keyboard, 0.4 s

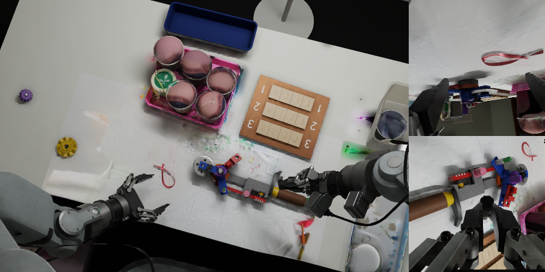R 189 1184 153, -62 78 9, -66 -58 48, 13. L -111 1277 152, 66 64 38, -50 0 87, 79. Camera 1317, 0 97 22, 100 0 0

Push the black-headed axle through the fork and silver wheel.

R> a102 r4 w33 k25 e18 j8 x13
